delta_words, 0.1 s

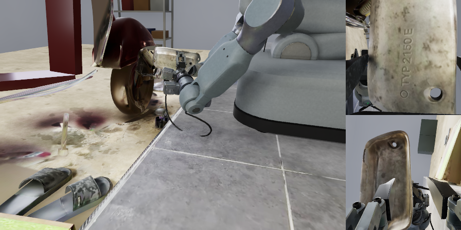R 11 244 1136, -59 -17 -79, -20 98 -7, 41. L 10 192 1059, -20 -26 95, 12 -96 -24, 97. Camera 578, 0 39 92, 100 -1 0

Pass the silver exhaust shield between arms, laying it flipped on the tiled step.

R left 5 up 1 near 6 tipaway 0 close 16 L right 0 tipaway 0 close 10
